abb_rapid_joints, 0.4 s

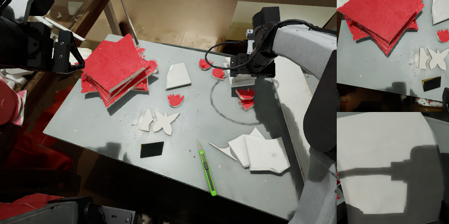R joints 8 129 102 -42 2 4, 514 -167 50, 36 2 -93, 6 -100 0, 87. L joints 13 77 99 -85 6 11, 273 274 317, 46 0 -89, 1 -100 0, 98. Camera 54 0 566, 47 13 -87, 15 -99 -7
T_ROB_R: MoveAbsJ [7.7,128.9,101.6,-41.6,1.6,4.1], vmax, fine, tool0;
T_ROB_R: g_MoveTo 87.5;
T_ROB_L: MoveAbsJ [12.7,77.2,98.9,-84.8,5.9,10.5], vmax, fine, tool0;
T_ROB_L: g_MoveTo 98.2;

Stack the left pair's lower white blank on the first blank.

T_ROB_R: MoveAbsJ [7.7,130.0,99.6,-38.9,1.7,4.1], vmax, fine, tool0;
T_ROB_R: g_MoveTo 83.5;
